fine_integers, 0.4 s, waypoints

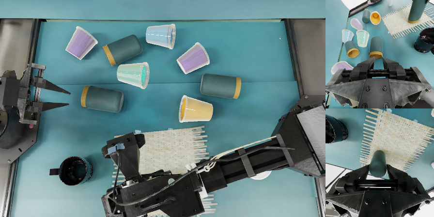R -169 52 91, 0 3 -100, 34 -94 -3, 56. L 70 270 84, 3 -84 -54, -95 15 -28, 24. Camera -129 4 677, 28 0 -96, 0 -100 0
-16893,5237,9106,-30612,-5430,-113,5638,6961,26951,8362,13952,-19073,10647,2432

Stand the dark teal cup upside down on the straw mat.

-17385,5215,9301,-30544,-5557,-51,5302,6521,27086,7831,14092,-18932,10241,2532
